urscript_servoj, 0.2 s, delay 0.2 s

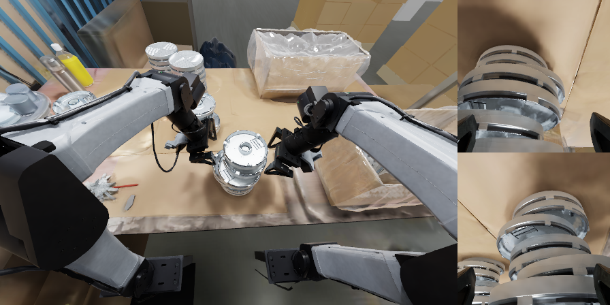R joints 1 86 70 -66 -25 110, 285 -155 143, 12 42 -90, -96 30 1, 97. L joints -21 107 92 -68 24 -110, 326 27 138, -4 -43 -90, 100 -5 -2, 97. Camera 52 2 548, 54 -5 -84, -6 -100 3
servoj([0.0155, 1.5045, 1.2287, -1.1555, -0.4313, 1.9185]) # right
rq_move(2) # right
servoj([-0.3713, 1.8655, 1.6143, -1.1936, 0.4274, -1.9255]) # left
rq_move(3) # left

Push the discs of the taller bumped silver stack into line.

servoj([0.0216, 1.5038, 1.2109, -1.1505, -0.4464, 1.8943]) # right
rq_move(0) # right
servoj([-0.3749, 1.8531, 1.5995, -1.1884, 0.4399, -1.8977]) # left
rq_move(0) # left
